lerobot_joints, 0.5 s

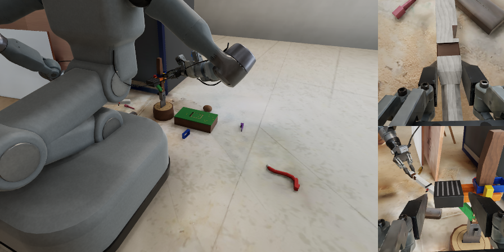R joints -66 35 2 101 32 11 -54, 324 -69 325, 12 95 -30, 99 -12 3, 50. L joints -66 39 140 -94 -10 -6 35, 218 364 116, 42 -45 -79, -79 -61 -8, 24. Camera -670 -640 755, 76 33 -56, 40 -92 0
{"right_j1.pos": -65.9, "right_j2.pos": 35.3, "right_j3.pos": 2.2, "right_j4.pos": 101.1, "right_j5.pos": 31.7, "right_j6.pos": 10.8, "right_j7.pos": -53.6, "right_grip.pos": 49, "left_j1.pos": -66.4, "left_j2.pos": 39.0, "left_j3.pos": 140.0, "left_j4.pos": -94.3, "left_j5.pos": -10.1, "left_j6.pos": -5.5, "left_j7.pos": 34.9, "left_grip.pos": 24}

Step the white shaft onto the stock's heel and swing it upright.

{"right_j1.pos": -72.0, "right_j2.pos": 34.7, "right_j3.pos": 0.4, "right_j4.pos": 106.2, "right_j5.pos": 26.0, "right_j6.pos": 11.2, "right_j7.pos": -47.5, "right_grip.pos": 49, "left_j1.pos": -65.3, "left_j2.pos": 34.1, "left_j3.pos": 140.0, "left_j4.pos": -103.6, "left_j5.pos": -6.1, "left_j6.pos": 1.5, "left_j7.pos": 35.7, "left_grip.pos": 0}
